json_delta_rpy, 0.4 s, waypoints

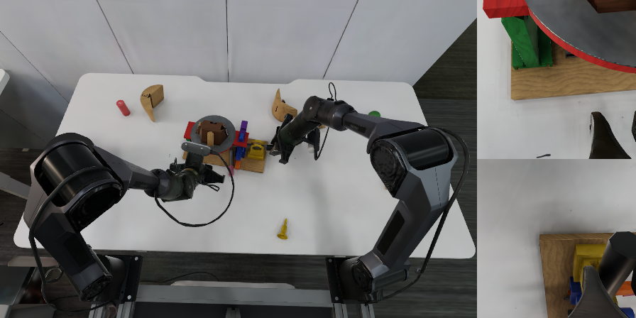R 365 -127 86, 6 35 -93, -98 18 1, 32. L 307 101 54, 60 -15 -78, -24 -97 0, 26. Camera -12 3 765, 44 -2 -90, 0 -100 2

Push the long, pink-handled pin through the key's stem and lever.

{"right": {"position": {"x": 0.9, "y": -0.3, "z": -2.5}, "rotation": {"roll": 1.9, "pitch": -0.5, "yaw": 0.1}, "grip": 0.00}, "left": {"position": {"x": -3.0, "y": -32.7, "z": 8.5}, "rotation": {"roll": 1.6, "pitch": -5.6, "yaw": 10.1}}}
